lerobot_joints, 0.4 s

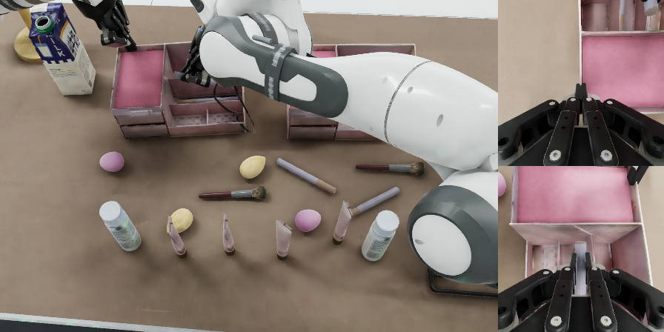R joints 27 55 22 -56 7 135 -64, 636 213 108, 8 56 -83, 99 8 15, 12. L joints 7 29 -14 -87 -9 117 85, 702 345 114, 3 -26 -96, -99 -12 0, 3. Camera -5 -3 863, 50 8 -86, 9 -99 -4
{"right_j1.pos": 26.7, "right_j2.pos": 55.5, "right_j3.pos": 22.3, "right_j4.pos": -56.1, "right_j5.pos": 6.8, "right_j6.pos": 134.9, "right_j7.pos": -63.8, "right_grip.pos": 14, "left_j1.pos": 7.4, "left_j2.pos": 28.8, "left_j3.pos": -14.2, "left_j4.pos": -87.1, "left_j5.pos": -9.5, "left_j6.pos": 117.4, "left_j7.pos": 85.3, "left_grip.pos": 3}

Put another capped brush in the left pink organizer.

{"right_j1.pos": 26.4, "right_j2.pos": 56.4, "right_j3.pos": 22.1, "right_j4.pos": -59.6, "right_j5.pos": 7.1, "right_j6.pos": 139.0, "right_j7.pos": -64.9, "right_grip.pos": 0, "left_j1.pos": 7.4, "left_j2.pos": 28.8, "left_j3.pos": -14.2, "left_j4.pos": -87.1, "left_j5.pos": -9.5, "left_j6.pos": 117.4, "left_j7.pos": 85.3, "left_grip.pos": 0}
